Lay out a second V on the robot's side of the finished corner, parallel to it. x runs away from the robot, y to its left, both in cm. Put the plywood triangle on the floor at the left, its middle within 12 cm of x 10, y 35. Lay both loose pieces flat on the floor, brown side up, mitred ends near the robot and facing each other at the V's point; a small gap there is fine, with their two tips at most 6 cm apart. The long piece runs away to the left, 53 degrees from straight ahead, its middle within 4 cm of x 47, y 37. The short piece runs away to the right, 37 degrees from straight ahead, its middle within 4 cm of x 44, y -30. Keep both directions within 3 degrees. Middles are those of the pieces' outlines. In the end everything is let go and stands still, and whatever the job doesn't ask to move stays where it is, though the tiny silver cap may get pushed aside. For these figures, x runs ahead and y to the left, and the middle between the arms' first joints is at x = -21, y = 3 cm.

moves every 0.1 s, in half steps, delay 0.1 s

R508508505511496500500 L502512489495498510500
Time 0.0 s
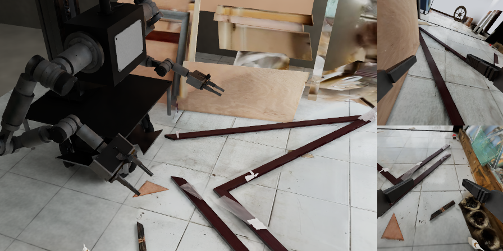C534 R464719487574561472466499406093e343701514 L543737673587537467477472407092e407701714

R513518506520492501500 L506522476490496519500
R526526512534490505500 L512536462483494530500
R534534517543488508500 L514548450478494540500
R544538527546488515494 L517552443477494547500
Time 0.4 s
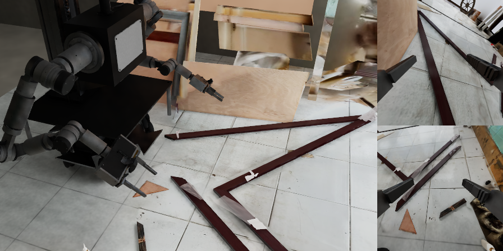C534 R470725491574567495473522406093e352704505 L544747666578553466490456411092e416706710

R550544537549488525494 L519554442478492551500
R555546546544494533495 L521548446482494551500
R558550553537500542500 L522546449483496553500
R560554561524506549495 L524540460490496555493
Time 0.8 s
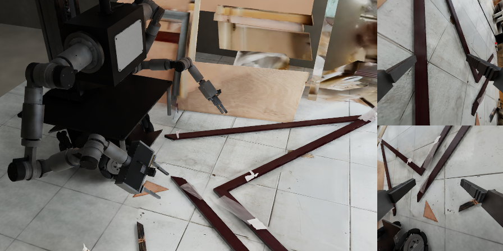C534 R481736502554581523468546417085e381710495 L546759653552575459516444419092e440714704

R563556569517512551500 L524532466497498556493
R565560574503520550495 L528518483508502552494
R565566579492524550500 L528508501518506551500
R565570579482528538500 L528498524532512542495
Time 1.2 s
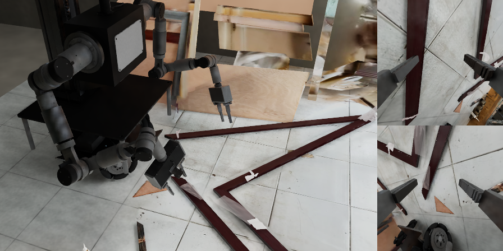C534 R494750518522595522440531426078e414709502 L549766650515592464538461416083e472714699

R564572577473534531500 L527488539542516534500
R556570567468532518500 L526496542540520522500
R550564556464528507500 L524506538536526512500
R534550541474520503500 L517516524524524506500
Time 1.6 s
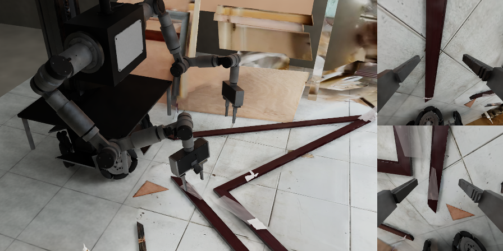C534 R507765533509599494419504441078e433704519 L553768658492599493528495404079e496705694

R523534528483512500500 L513520508510522503500
R509520512491508499500 L508512504503512501500
R498508501 L505500502
R496506495
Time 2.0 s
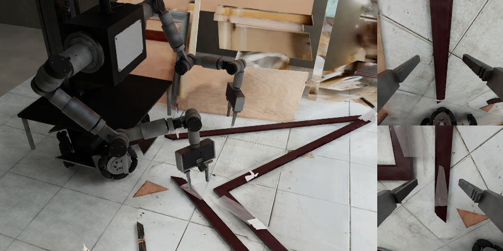C534 R511768537510599486416500445078e437702527 L554770659490599498519500402079e501702693

R497506497
R497506497
R497506497
R496506495
R494506496
R497506497
R497506497
R497506497
R497506497
R494506496
R494506496
R497508497
R497506497
R495506498
R497506497
R496506495
R496506495
R495506498
R495506498
R497508497
R497508497
R497506497
R499528485
R500550477
R501564474
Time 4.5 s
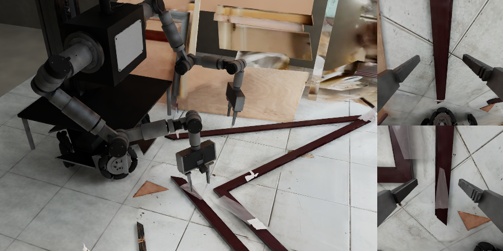C534 R512772535510598486416501445078e437702526 L554770660490600498519500402079e501702693

R501572474
R499562481
R498552490
R497540492
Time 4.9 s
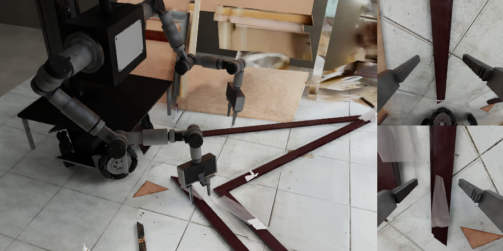C534 R512785531510598485416500446078e437702526 L554770660490600498519500402079e501702693

R497530492
R499518496501502502460
R495508498501502502460
R495504498501500502463
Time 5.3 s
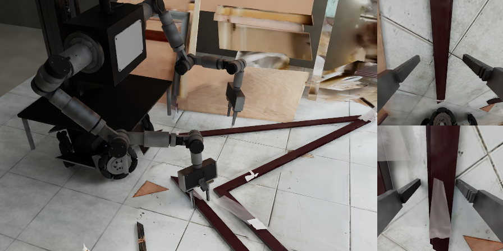C534 R513788530509599485416500446054e438701526 L554770660490600498519500402079e501702693

R495506498501500502476
R495506498500500500483
R494506496500500500483
R494508496501502502483
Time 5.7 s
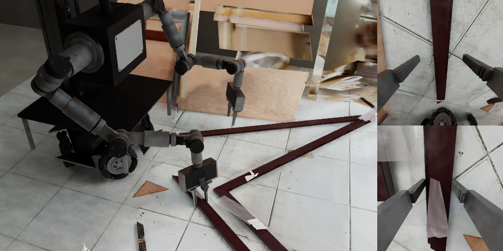C534 R513788531509599486416500446047e438701526 L554770660490600498519500402079e501702693

R495508498
R495506498
R495506498
R495506498
